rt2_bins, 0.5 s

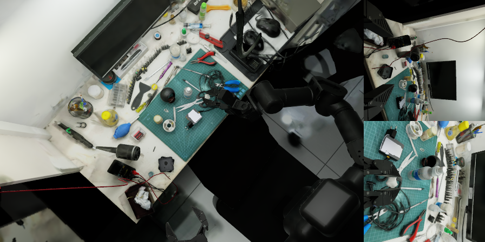R 590 -113 62, 68 15 -72, 21 -98 -1, 28. L 375 342 211, 93 -25 -27, -27 -96 -3, 108. Camera 513 160 1434, 7 -8 -99, -75 -66 0

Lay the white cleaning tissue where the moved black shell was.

0 149 114 117 128 128 120 228 128 128 128 128 128 128 0
